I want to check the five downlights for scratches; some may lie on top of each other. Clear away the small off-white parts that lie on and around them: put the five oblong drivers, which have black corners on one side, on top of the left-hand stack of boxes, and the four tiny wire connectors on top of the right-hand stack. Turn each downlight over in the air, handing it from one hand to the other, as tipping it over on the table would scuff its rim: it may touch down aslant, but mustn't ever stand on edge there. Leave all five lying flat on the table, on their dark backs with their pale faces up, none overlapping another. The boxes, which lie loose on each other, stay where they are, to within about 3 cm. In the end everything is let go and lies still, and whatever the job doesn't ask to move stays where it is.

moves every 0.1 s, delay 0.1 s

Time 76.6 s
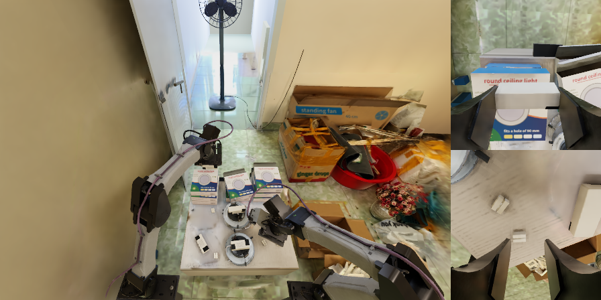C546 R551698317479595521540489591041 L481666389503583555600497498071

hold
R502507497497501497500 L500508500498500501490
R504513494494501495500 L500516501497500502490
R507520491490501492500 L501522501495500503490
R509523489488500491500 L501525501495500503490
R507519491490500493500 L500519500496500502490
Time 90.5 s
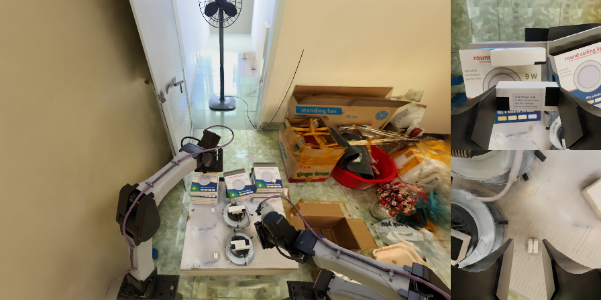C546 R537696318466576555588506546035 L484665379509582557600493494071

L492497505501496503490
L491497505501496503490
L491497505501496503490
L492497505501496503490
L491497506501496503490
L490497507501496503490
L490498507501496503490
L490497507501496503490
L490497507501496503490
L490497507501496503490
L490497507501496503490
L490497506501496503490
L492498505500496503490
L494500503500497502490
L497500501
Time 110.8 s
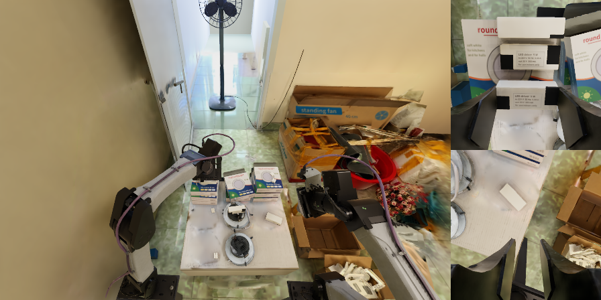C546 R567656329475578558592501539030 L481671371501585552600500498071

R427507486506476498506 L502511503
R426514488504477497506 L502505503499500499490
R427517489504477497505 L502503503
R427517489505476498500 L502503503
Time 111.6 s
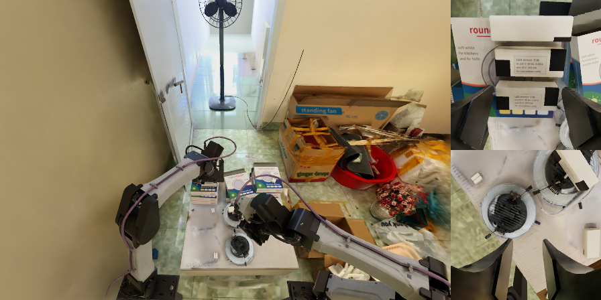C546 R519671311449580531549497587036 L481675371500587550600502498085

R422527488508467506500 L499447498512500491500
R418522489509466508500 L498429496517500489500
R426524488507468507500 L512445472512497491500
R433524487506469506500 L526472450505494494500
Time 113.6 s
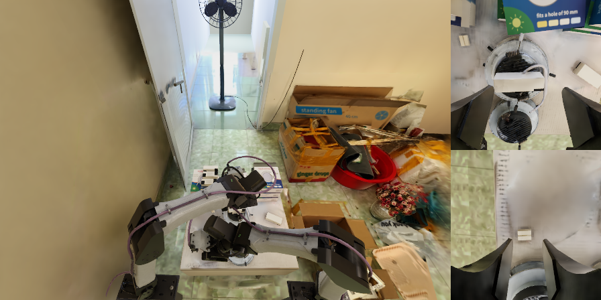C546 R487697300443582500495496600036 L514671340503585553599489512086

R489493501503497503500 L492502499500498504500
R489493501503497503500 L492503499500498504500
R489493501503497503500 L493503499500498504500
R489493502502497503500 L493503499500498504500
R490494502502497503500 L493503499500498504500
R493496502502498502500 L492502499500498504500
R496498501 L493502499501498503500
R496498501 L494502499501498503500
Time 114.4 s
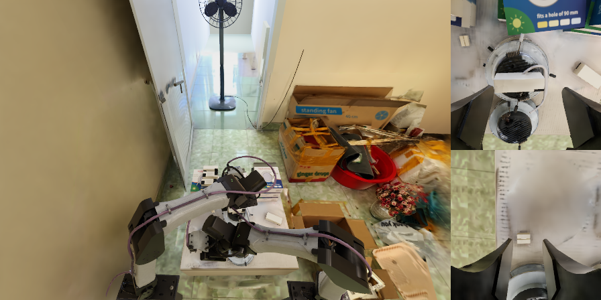C546 R485696300442581500494495600036 L514671341503585553599489512086

R496498501 L494502499500498503500
R496498501 L493502499500498503500
R496498501 L493502499500498503500
R496498501 L494502499
R496498500 L494502499
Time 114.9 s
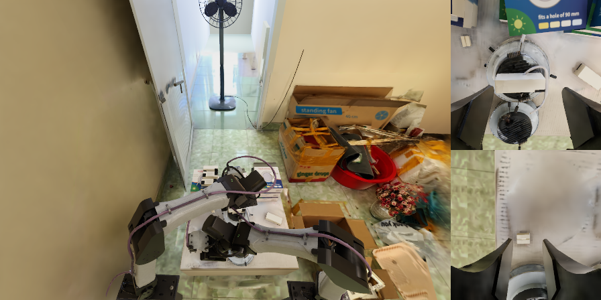C546 R485696300442581501494495600036 L514671341502584554599489513086

R498499500 L494502499
L494502499
L495502499
L497502500
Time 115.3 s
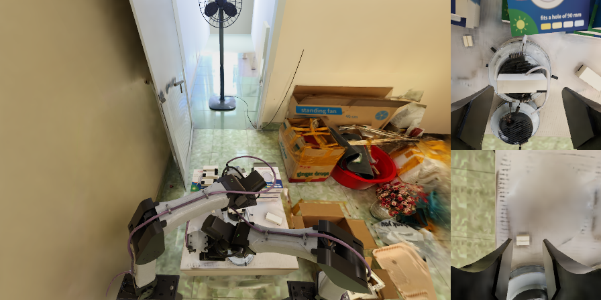C546 R484696300441581500493494600036 L513671341501584554599490514086

L498501500
hold
hold
hold
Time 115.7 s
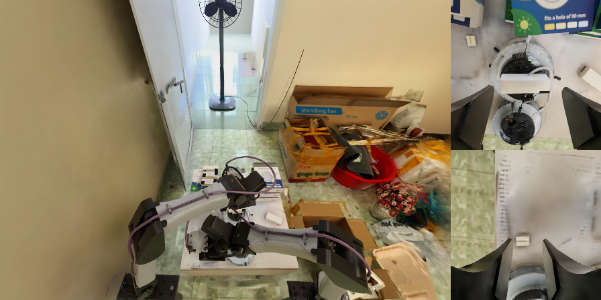C546 R484695300441581501493494600036 L512672341499584554599492515086

hold
L500507500499500501500
L500513500498501503500
L499522499497501505500
L499528499496501507500
L498526498496502507500
L497522498496502506500
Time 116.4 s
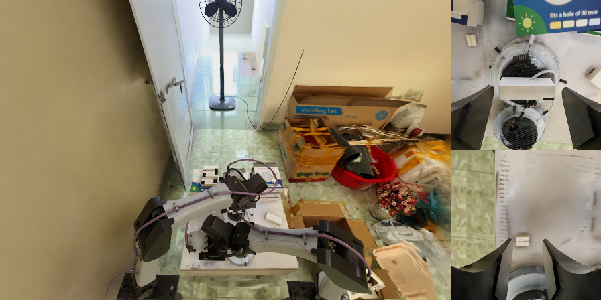C546 R484695300441581501493494600036 L512678341495586551599497515086

L498513499498502503500
L499506499
L499504498499502501471
L499504498499502501471
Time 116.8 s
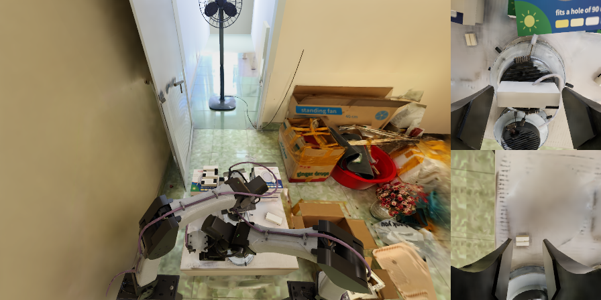C546 R484695300441581501493494600036 L512681341492587549599500515080

L499504498499502501482
L499504498499502501486
L499504498499502501486
L499504499499501501486
L499488498502501497490
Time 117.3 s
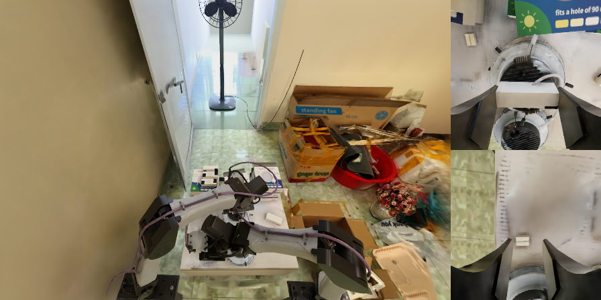C546 R484695300441581501493494600036 L512681341492587550599500515071

L498471498504501493490
L496453499507501489490
L494435500510502485490
L476435514511505485490
L458446528510508489490
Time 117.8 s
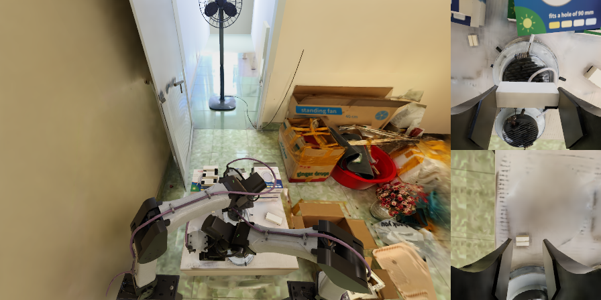C546 R484695300441581501493494600036 L511671340499584554599492513071

L443458542510509494490
L442462549510511497490
L449463542510514499490
L454463536510516500490
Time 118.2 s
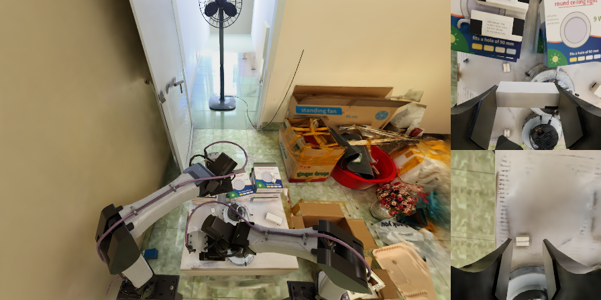C546 R484695300441581501493494600036 L490660353502580560599489511071

L475491525504514502490
L495519517497512504490
L509526508495510503490
L514524505495508501490
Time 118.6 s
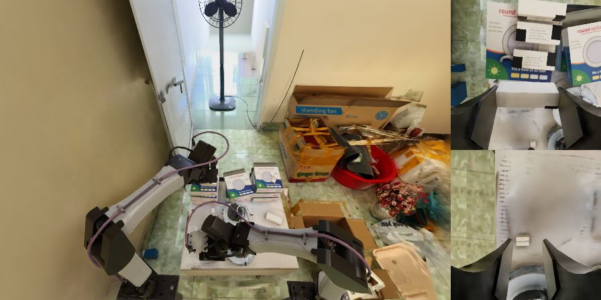C546 R484695300441581501493494600036 L477659362501580560600495504071

L511510503499506498490
L510498502502504496490
L509496503503504495490
L509495502502503495490
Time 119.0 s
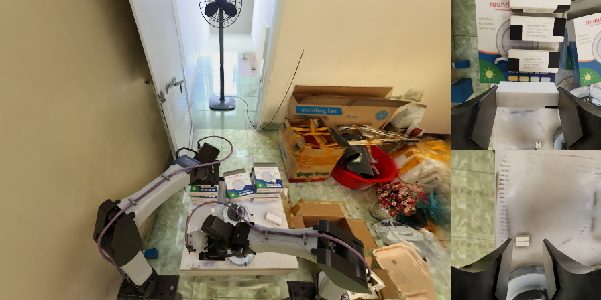C546 R484695300441581501493494600036 L478664362501583556600499501071

L509496502502503495490
L508495502502503495490
L508495502502503495490
L508495502502503495490
L509495502503503495490
L508495502503503495490
L508495502503502496490
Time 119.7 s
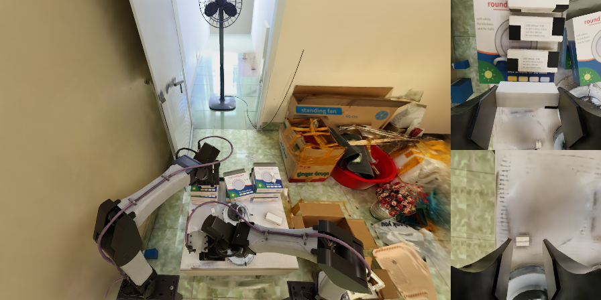C546 R484695300441581501493494600036 L479664362501583556600498500071

L508495502502502496490
L508494502502502495490
L508494502503502495490
L508494502503502495490
L508494502502502496490
L507494502502502496490
L507494502503502495490
L508494502503502495490
L508494502502502495490
L508494502502502495490
L507494502503502495490
L508494502503502495490
L508494502503502495490
L508494502502502496490
R502507499499500498500 L508503503500502497490
R503514499498500497500 L508512503498502498490
R505523497497500494500 L508522503496502500490
R507529496497500492500 L508528503495502501490
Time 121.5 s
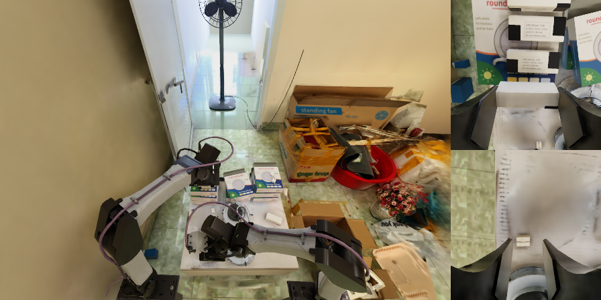C546 R484697300442582500492495600036 L479667362500584555600500500071

R507526497497500493500 L507525503495502500490
R506521498498500495500 L507520502496502500490
R505515498498500496500 L507512502498502498490
R504513498498500497500 L507509502499502498490
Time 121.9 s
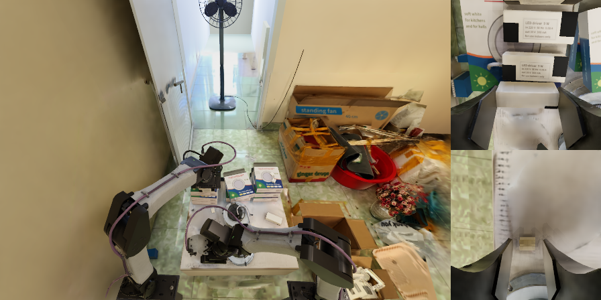C546 R486705299449586497492499600036 L479673362497587550600503500071

R503510499499500497500 L507509502499502498490
R502508499 L507509502499502498490
R503508498 L507509502499502498516
R503508499 L507509502499502498516
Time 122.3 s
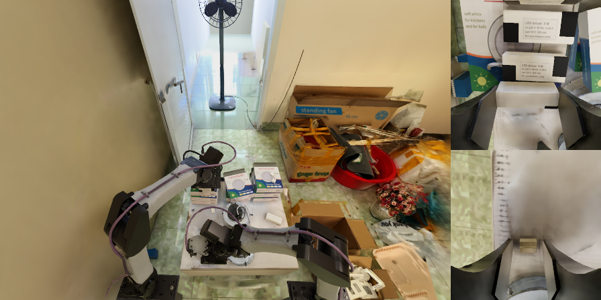C546 R487707299449586497492499600036 L479674362497587550600503500072

R504508499499500497500 L507508502499502498513
R504508499499500497500 L506503501500502497500
R504508499499500497500 L504499500501501497500
R504508499499500497500 L505499500501501497500
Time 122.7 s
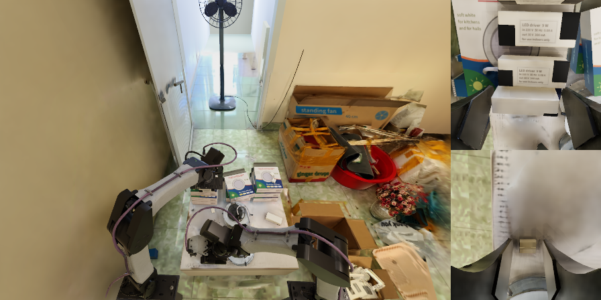C546 R486707299449586497492499600036 L479676363497588548600504499086

R504508498499500497471 L504483499504501494500
R504508499499500497471 L503468498508501492500
R502492500501500501484 L502451497512501489500
R499476501502500505494 L501436495516501487500
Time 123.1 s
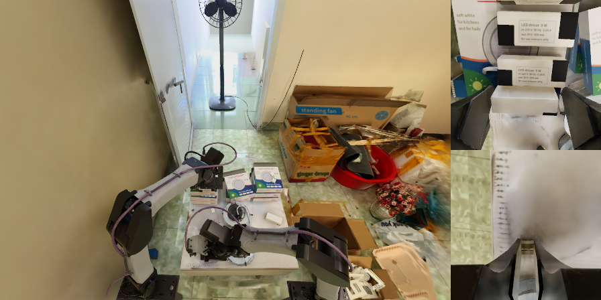C546 R486707299449586497492499600015 L480675363498587549600503499086

R496458502504500510494 L489432489517503487500
R493440504506500514494 L477438482515506488500
R507429517506501513490 L458457470510510494500
R523430530505502508490 L443471465507512499500
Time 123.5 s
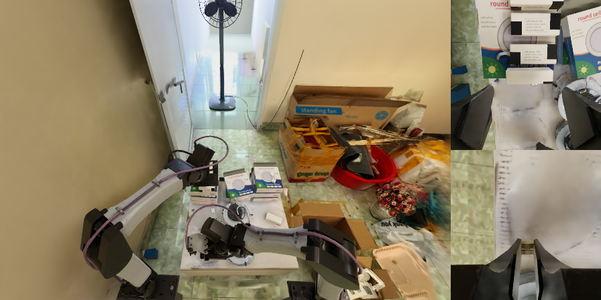C546 R485699299443582499492496600015 L475659358507579560600494496086

R540437543503503501490 L436481459505514502500
R547441549502502498490 L436485455503516504500
R549444547501500496490 L444487456502517504500
R552447543500498495490 L451489459502518504500
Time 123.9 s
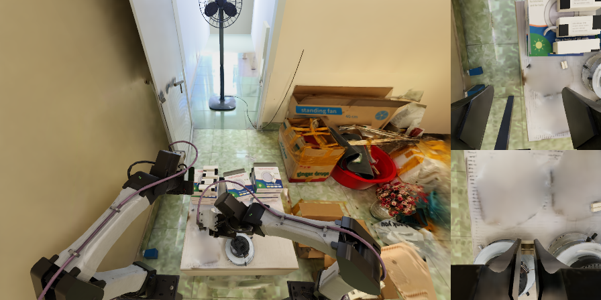C546 R495681319440580506500492600015 L450653346510577564599497488086

R554457542498497494490 L464493467501517504500
R555468542497496493490 L473497473500516503500
R556481543496496493490 L485498481500514502500
R556490543495495493490 L491498485501512501500
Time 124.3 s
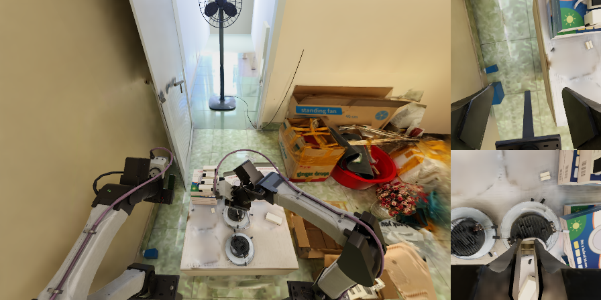C546 R508669337442581510503489599015 L438652339512577563598501480086

R556493544495495494490 L499496488502509499500
R554491545497495496490 L502495490502507498500
R552492545498495497490 L504494492502505498500
R552493544497495497490 L504494492502504498500
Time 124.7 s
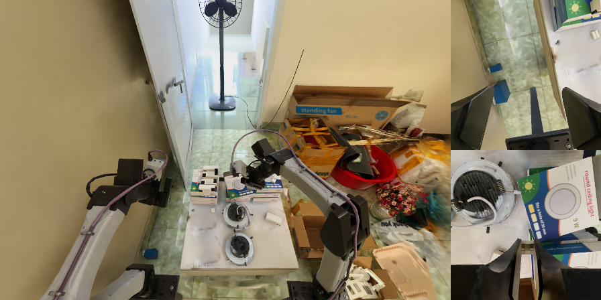C546 R525668359446583511504490599015 L436653338514578561596503474086

R547494540497496497490 L504494493502503498500
R544495535496496497490 L504493493503502498500
R531501522495495498490 L504493494503502498500
R519505514494495498490 L504493494503502497500
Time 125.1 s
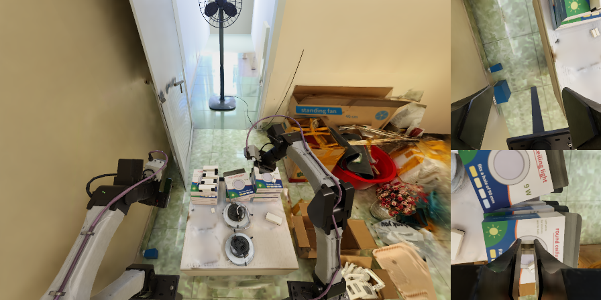C546 R540667380448584514504486599015 L436653338515578560596503472086

R508509498492495499490 L503493494503502498500
R503509490492496499490 L504493494503502498500
R501504483492497500490 L503493494503501498500
R500499485494498500490 L503493494503501497500
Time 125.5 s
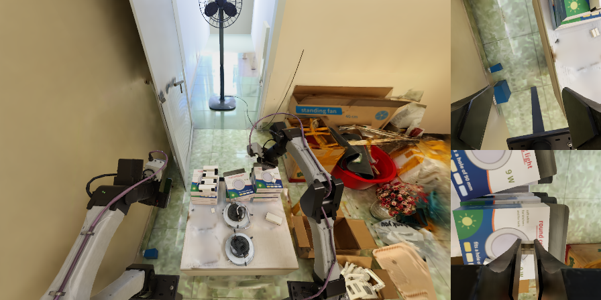C546 R543671386449585511501488599015 L436653338515578560596503472086

R500498486495499500490 L503493494503501497500
R500498487495499500490 L504493494503501498500
R500498487495499500490 L503493494503501498500
R501498488495499500490 L503493494503501498500
R501497488495499500490 L502493494503501498500
R501498488495500500490 L503493494503501498500
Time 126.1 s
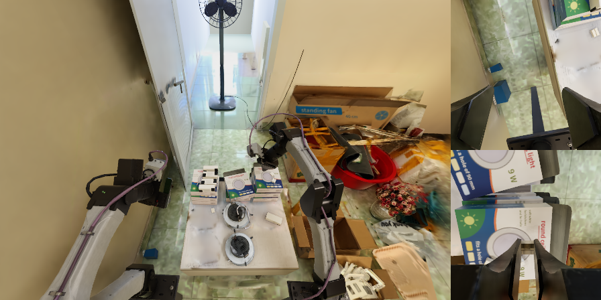C546 R543671385449585510500489599015 L436653338515578560596503472086

R500497488495500500490 L503493494503501498500
R500497488495500500490 L503493494503501498500
R500497488495500500490 L503493494503501498500
R500497488495500500490 L503493494503501498500
R500497488495500500490 L503495494502501498500
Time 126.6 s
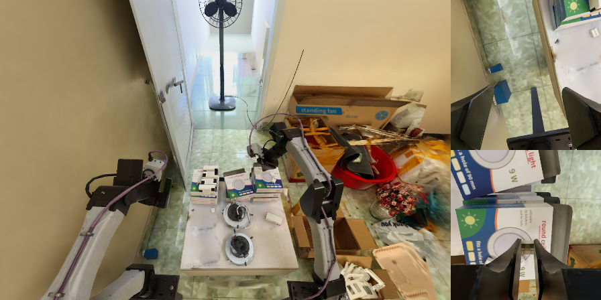C546 R543671385449586510500489599015 L436652337515578561596503472086

R500497488495500500490 L503497496
R500497490496500501490 L502500497
R500498493497500501490 L502502498
R500499495 L502501499
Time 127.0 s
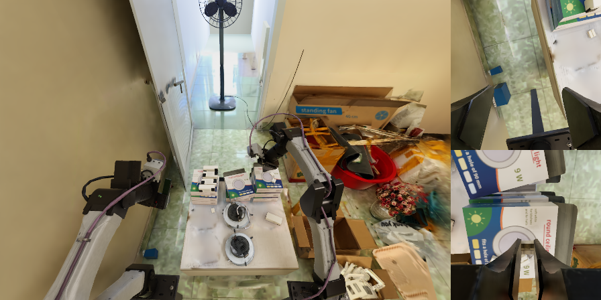C546 R543671383449586507500491600015 L437651336516576563596503472086

R500499497 L502501499
R500499497
R500499497
R500499498
R500499498
R500499498
R500499498
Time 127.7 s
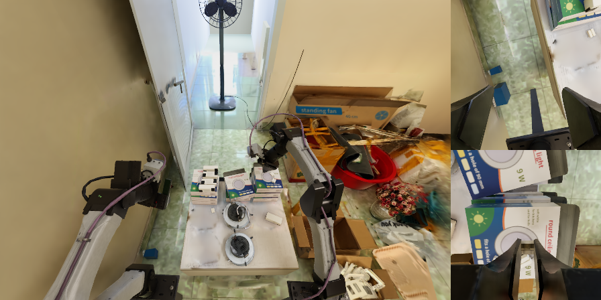C546 R543671383449586507500492600015 L437651336516576562596503472086

R500499498
R500499498
R500507497497500500490
R500514497495500499490
R499521497494500499490
R499525497493500499490
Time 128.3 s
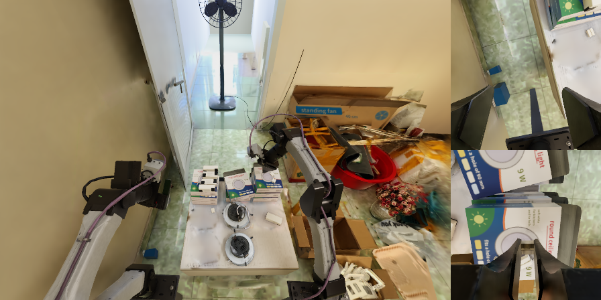C546 R543672382449586505500494600015 L437651336517577562596502471086

R499520497494500499490
R499517497495500499490
R499512497496500499490
R500508497
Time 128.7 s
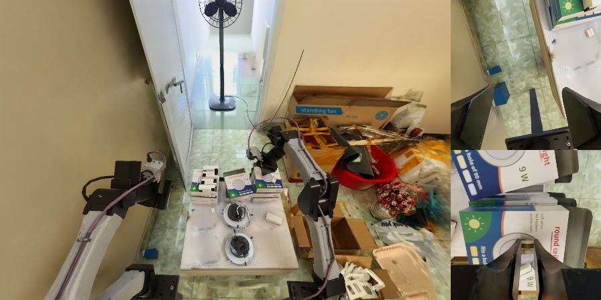C546 R543677382450587502500498600015 L437651336517577562596502471086

R499505497498500500521
R499504497498500500521
R500504497498500500517
R499504497
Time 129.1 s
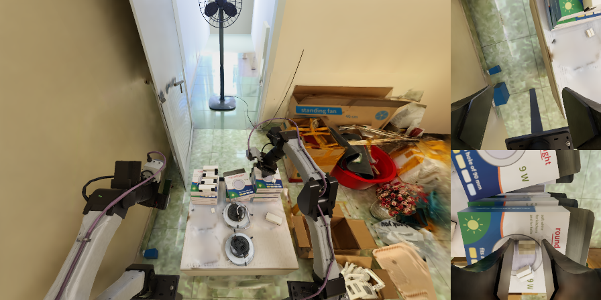C546 R543678382450587501500499600034 L437651336517577562596502472086

R499504497
R499504497
R500504497
R500488496502500500500 L509498504503500499500
R500472495506500501500 L517497509505499499500
R500458494510500502500 L540499509506500497500
R501444493515501503500 L557499511508499497500
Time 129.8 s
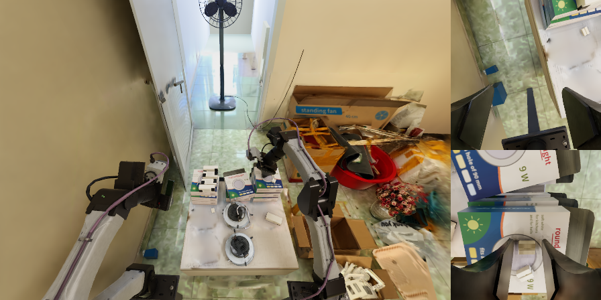C546 R543678382450587501500498600035 L441652335520577561595500469086

R507441486516509504500 L572506512508497497500
R514445483516518505500 L578511515507494497500
R524458476513529505500 L580505520509491495500
R531468477513536505500 L583494523512490492500
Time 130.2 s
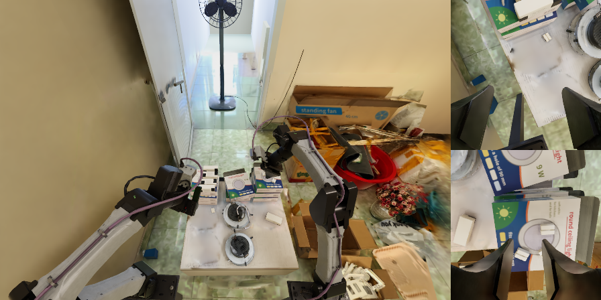C546 R546667372448585509507494600035 L467657334527576559591499459086

R539474475511543506500 L584488523515490490500
R542474475512547506500 L587483523516490488500
R542472473512549507500 L589484522516491487500
R542471471512550507500 L589487520514492488500
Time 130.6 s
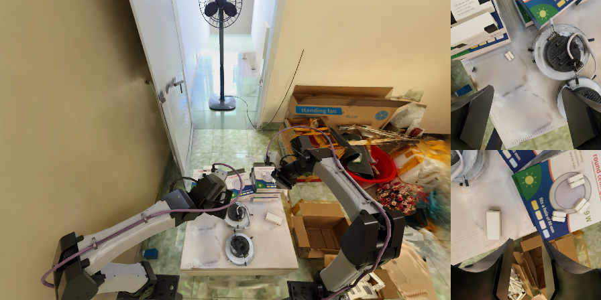C546 R556663357452583528543495590035 L494662335529573562591499459086

R543473470511551507500 L588494519514493488500
R544475468509551507500 L587499518513494488500
R542480466506547506500 L584508516513495488500
R540484464504544505500 L583514515513496489500
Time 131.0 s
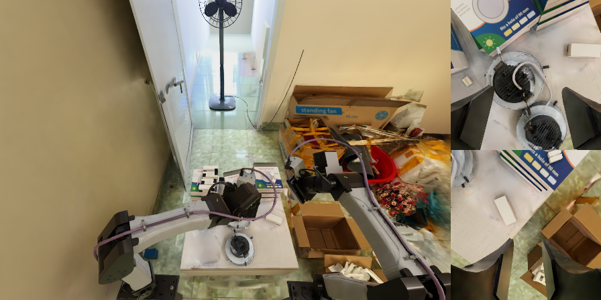C546 R568658343465580550579496562035 L520668336532568566591497459086

R533488471503537504500 L581521514513497489500
R528492476502531504500 L580526514512497489500
R521495485501523502500 L573526513512498489500
R518497491501518500500 L568525513511498490500
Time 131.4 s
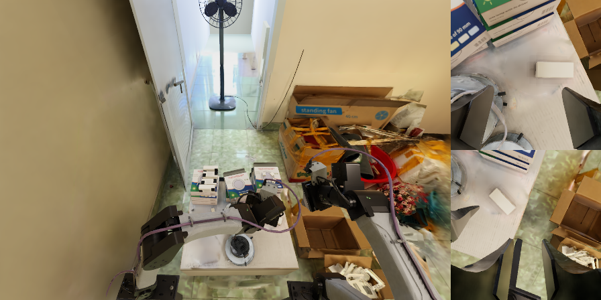C546 R576654335478578559594501534035 L543682337536562569590496456086

R513498495502512499500 L550520511509498493500
R511497497504509498500 L536517511508497495500
R510496498504507498500 L521508510507497497500
R510495499505507497500 L514502510506497497500
